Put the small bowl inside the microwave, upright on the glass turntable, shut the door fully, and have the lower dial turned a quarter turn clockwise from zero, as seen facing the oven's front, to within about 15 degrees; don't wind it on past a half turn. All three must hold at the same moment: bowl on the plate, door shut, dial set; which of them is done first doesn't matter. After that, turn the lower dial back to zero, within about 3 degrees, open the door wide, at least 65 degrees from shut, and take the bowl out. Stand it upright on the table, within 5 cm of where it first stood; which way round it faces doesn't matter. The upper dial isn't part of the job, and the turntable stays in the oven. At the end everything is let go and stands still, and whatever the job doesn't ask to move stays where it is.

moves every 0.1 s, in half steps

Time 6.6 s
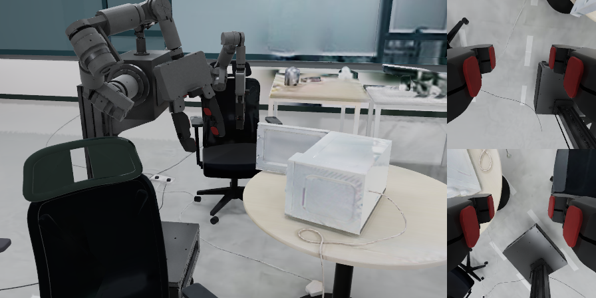C520 R485614590528596499426521436106e405524545 L522660799501600500488500401106e494596840 E500552

B499495497
B499490496
B498485495
B497481495
B497480495
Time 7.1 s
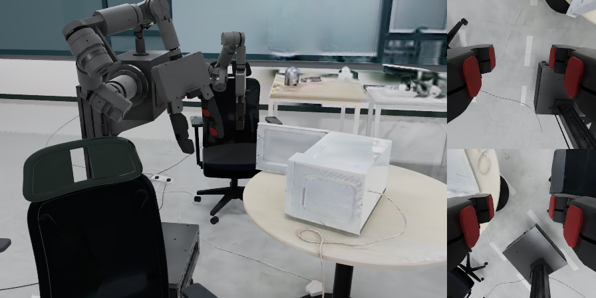C520 R484614586528596499425521437106e404524543 L522660796501600500487500401106e495596836 E500552

B496479495
B496479495
B496479495
B496479494
B496480494
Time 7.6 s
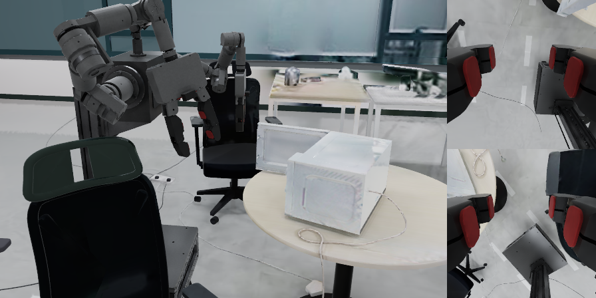C520 R481614580528596498425521438106e401524537 L521660789501600500486500401106e494596830 E500552

B496480495
B496480495
B496480495
B496479495
B496479494
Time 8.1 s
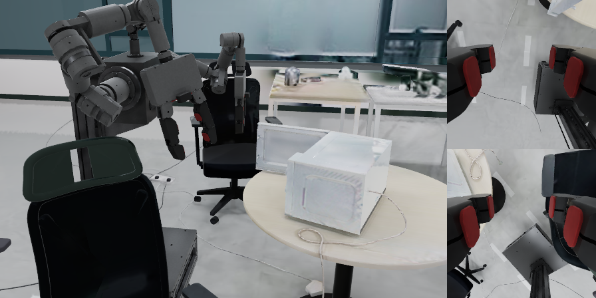C520 R478614573528596498424521439106e397524531 L521660781501600500485500401106e494596823 E500552

B496479494
B496479494
B496479495
B496479495
B496479495
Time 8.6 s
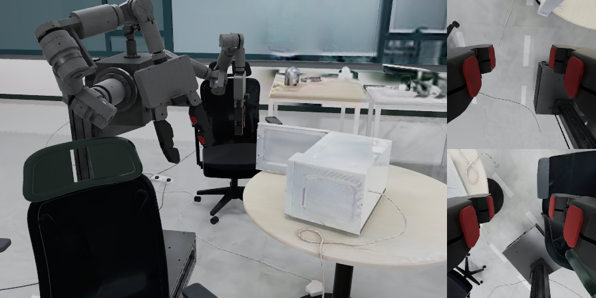C520 R474614565528596498423521440106e393524524 L520660773501600500484500401106e494596815 E500552

B496479495
B496480494
B496480494
B496480495
B496479495
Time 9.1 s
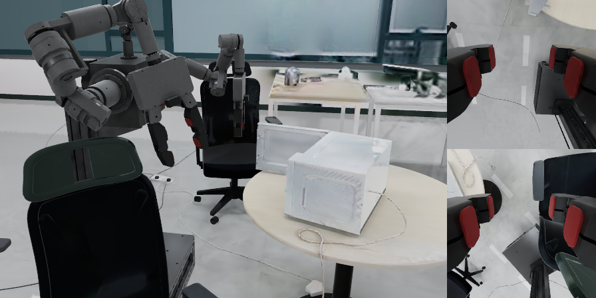C520 R471614558528596497422521441106e389524519 L519660766501600500482500402106e494596808 E500552

B496479495
B496479495
B495479495
B496479494
B496479494
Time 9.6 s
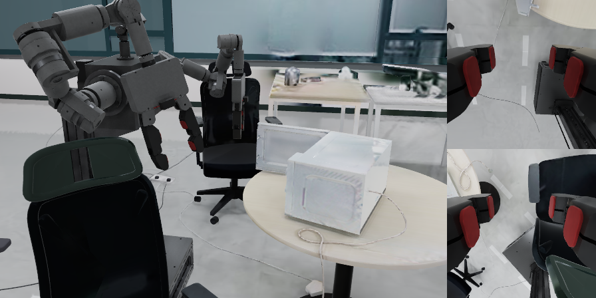C520 R468614551528596497422521441106e386524513 L518660758501600500481500402106e493596801 E500552

B496479495
B497484496
B497489497
B498494498
hold
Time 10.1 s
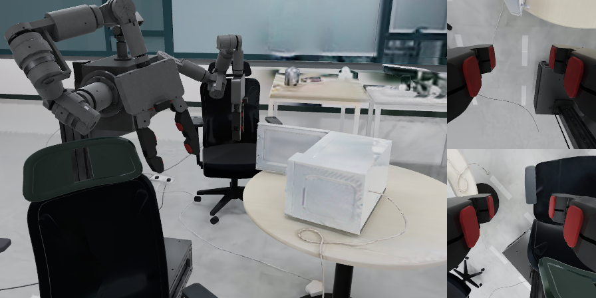C520 R465614546528596497421521442106e383524509 L518660753501600500480500402106e492596796 E500552

hold
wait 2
L505512524
L508524549500502498500
L514540583e445498594
L521552604497502496500e426494612
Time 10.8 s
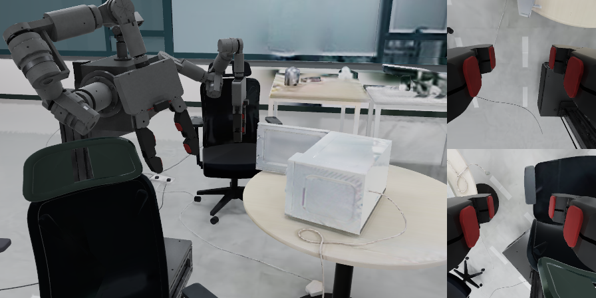C520 R465614546528596497421521442106e382524508 L520665761502600499478499402106e488597805 E500552

L532556612497500495500
L539556615498498492500
L555556605496498489500
L568556599495496485500
L591550578493494477500
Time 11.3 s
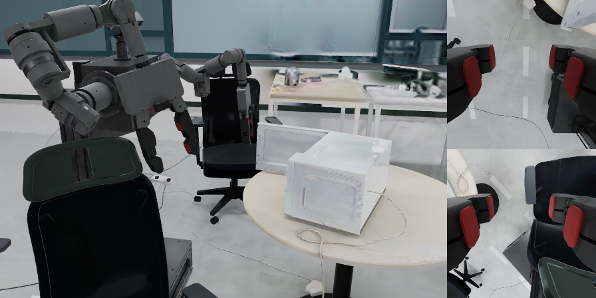C520 R465614546528596497421521442106e382524508 L535680790513599494479497402106e466602825 E500552

L606544561492494471500
L613530527489494465500
L615522502488492462500
L604512482486494458500
L590508472486496458500
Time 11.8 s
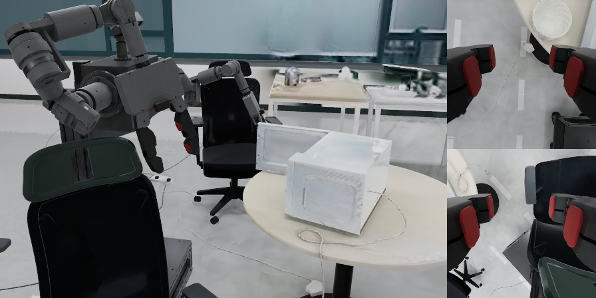C520 R465614546528596497421521442106e382524508 L563686793546587485483492402106e451617826 E500552

L577504467484498458500
L568502464484498460500
L558500464484500460500
L552498461484502458500
L542500465484502458500e421574432
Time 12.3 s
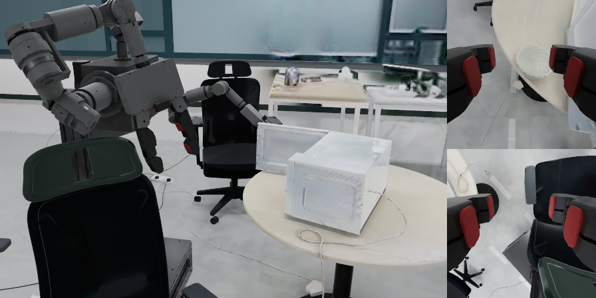C520 R465614546528596497421521442106e382524508 L581685783575561474478485404106e433638815 E500552

L536498466484504460500e431556440
L528500474485504466500
L522498477486504470500
L513498485490502480500
L509498492493500487500
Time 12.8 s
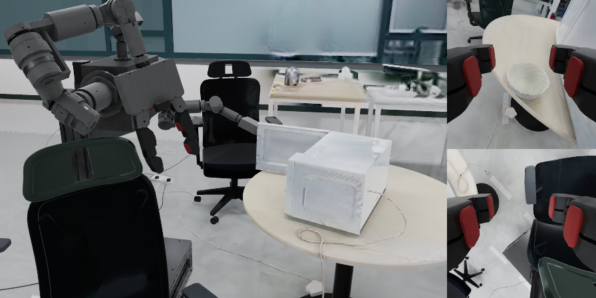C520 R465614546528596497421521442106e382524508 L587685778587536466471483406106e422645808 E500552

L503500495497500493500
hold
hold
hold
hold
L505514513
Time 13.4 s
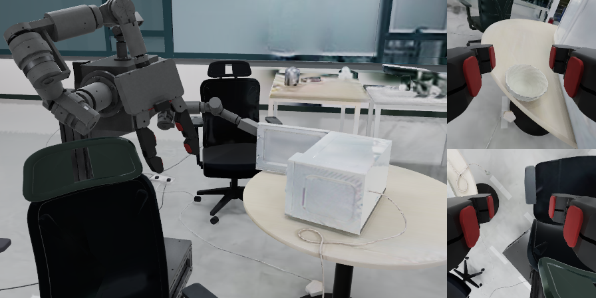C520 R465614546528596497421521442106e382524508 L587684778588534466470482406106e421645808 E500552

L509530525
L516544528
L519548525498500498500
L518538511
L516526497498500500500
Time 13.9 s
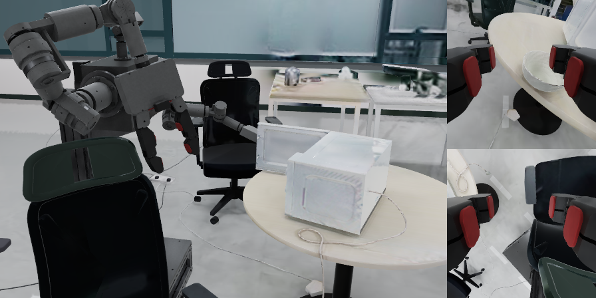C520 R465614546528596497421521442106e382524508 L590697784588534466471482406106e427646807 E500552

L509512496
L504500497
hold
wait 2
L500504498500500500460
L500510498500500500460
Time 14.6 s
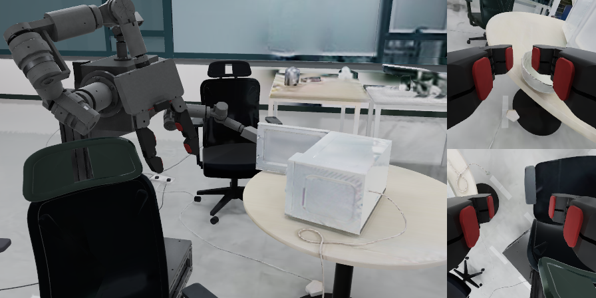C520 R465614546528596497421521442106e382524508 L591698783588534466470482406057e428646806 E500552

L500514498500500500460
L499512496500500500460
L500506498500500500496
L500502500500500500475
hold
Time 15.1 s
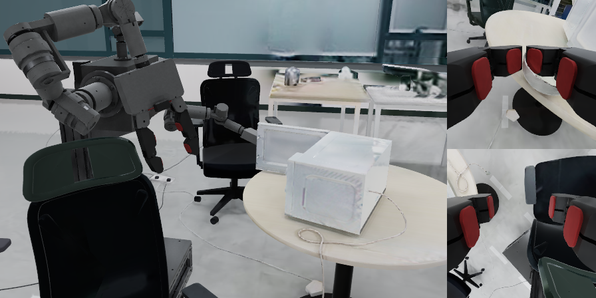C520 R465614546528596497421521442106e382524508 L591700782588534466470482406002e429647804 E500552

hold
hold
hold
hold
L502482500
L504468497
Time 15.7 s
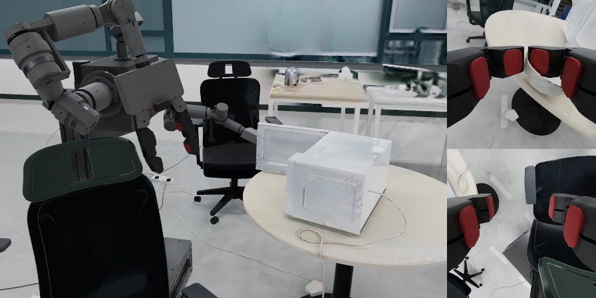C520 R465614546528596497421521442106e382524508 L591698782587534465470481406002e428646805 E500552

L504456499
L504454499500502500499
L502464500
L502474500
L500488500
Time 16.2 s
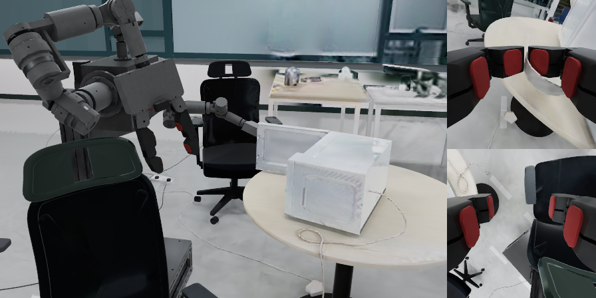C520 R465614546528596497421521442106e382524508 L592689782587534465469481407002e428643810 E500552

hold
hold
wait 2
L506472497500502500499
L509446496500504500499
L517410491500508500499
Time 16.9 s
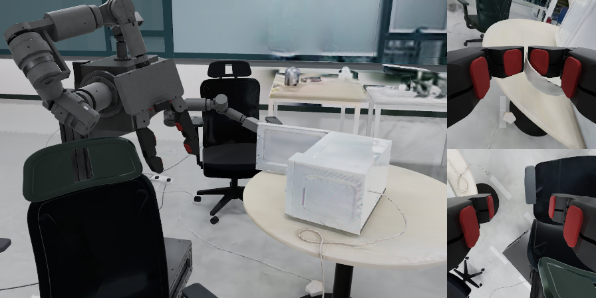C520 R465614546528596497421521442106e382524508 L593684781586534463468481407002e428641812 E500552

L524382487500510500499
L532372477502512500499
L537372472502512500499
L542378465500510500499
L545384459500508500499
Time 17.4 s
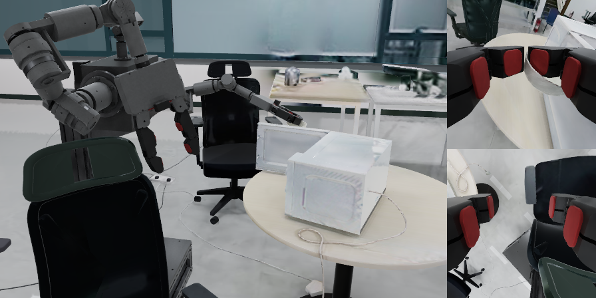C520 R465614546528596497421521442106e382524508 L602650774582534455459480411002e443627823 E500552

L545398450e566458505
L547406448e562466496
L543422441502496498499
L541430439502492498499
L538442432502486498499
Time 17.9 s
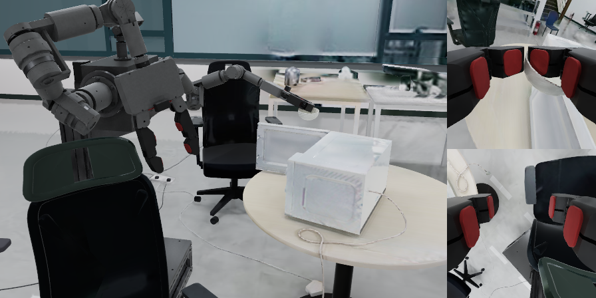C520 R465614546528596497421521442106e382524508 L613630759584535457462481410002e459620819 E500552

L534448426502482498499
L522458416502478500499
L514464414502474500499
L497478409500470498499
L484490409500468498499
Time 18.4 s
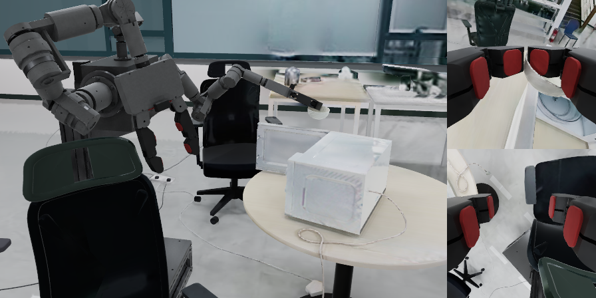C520 R465614546528596497421521442106e383524508 L617623738590535475481481404002e475630796 E500552

L467508415500470498499
L454518421502474498499
L435536429502482500499
L422550434500486500499
L417572443500492500499
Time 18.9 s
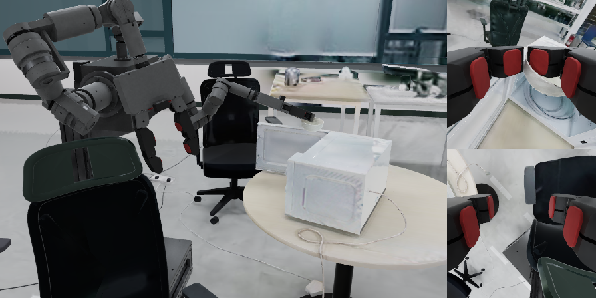C520 R465614546528596497421521442106e382524508 L601632715594535494500482402002e472642764 E500552

L418580447e434552485
L433600452500502500499e431546510
L452608454500506500499
L482616451500508500499
L508616449500510500499
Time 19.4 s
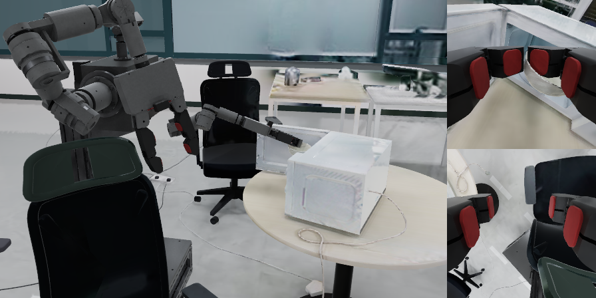C520 R465614546528596497421521442106e382524508 L589660702593535490497481402002e458652765 E500552

L538606444502516500499
L560594441502520500499
L581570435500526500499
L592552431500528500499
L596530440498522500499
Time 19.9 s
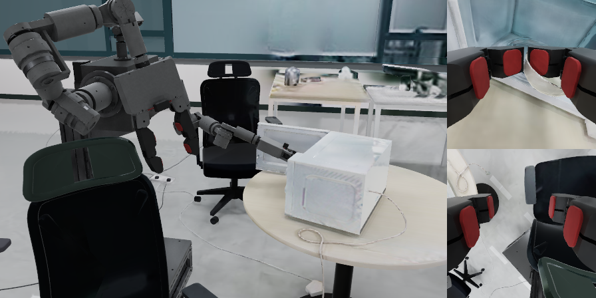C520 R465614546528596497421521442106e382524508 L605680688590535474479482404002e464648771 E500552

L593518445498518500499
L584508451500512498499
L575504457500508498499
L558506464500506498499
L548508472
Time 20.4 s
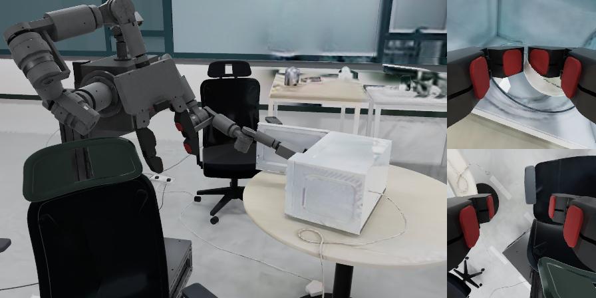C520 R465614546528596497421521442106e382524508 L627684677587534465470481406002e476639759 E500552

L523516483
L504518489
L499512496
L500504498
hold
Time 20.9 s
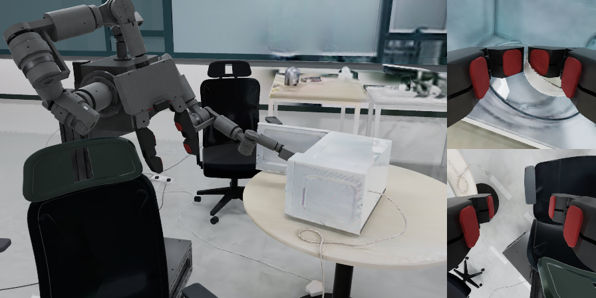C520 R465614546528596497421521442106e382524508 L630686675587533465469481407002e477637753 E500552

hold
hold
L500494502500502500540
L499488504500502502540
L486474511500500500540
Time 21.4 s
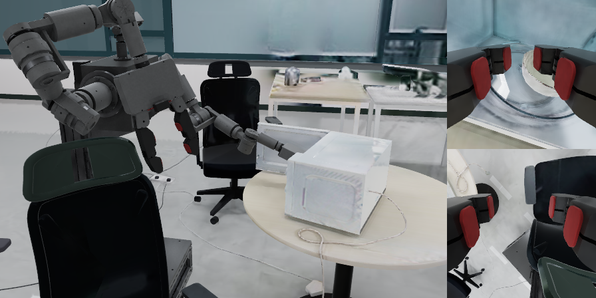C520 R465614546528596497421521442106e382524508 L629684675587534464468482407041e477638757 E500552

L474458515498500498540
L439472530501502496540
L407490543505502495533
L389502548509504496528
L390500550509504496512
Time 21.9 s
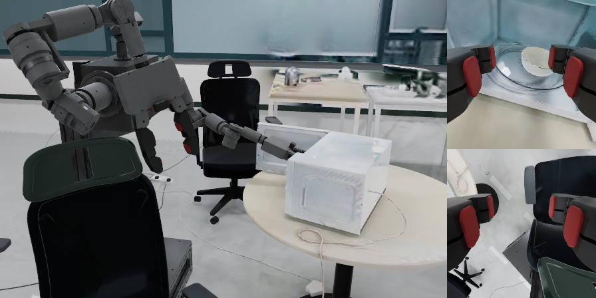C520 R465614546528596497421521442106e382524508 L609678683587531462465487407106e467645777 E500552

L388500543509504494500
L387504537513504491500
L403504527513504491500
L418504520511504492500
L443502513507502495500
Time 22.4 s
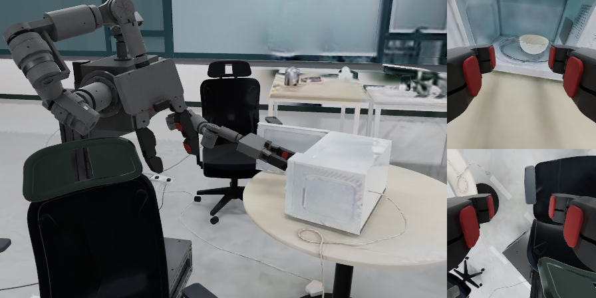C520 R465614546528596497421521442106e382524508 L586678690588529462461498408106e452650791 E500552

L461502508506502497500
L480502504
L494500503
hold
hold
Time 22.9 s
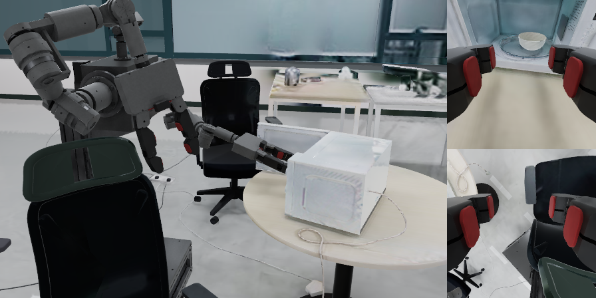C520 R465614546528596497421521442106e382524508 L580679691588528462460501408106e448650793 E500552

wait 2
L475500509503500495500
L450502518505502493500
L412508531510504490500
L388510541514504487500
L378512555512504487500
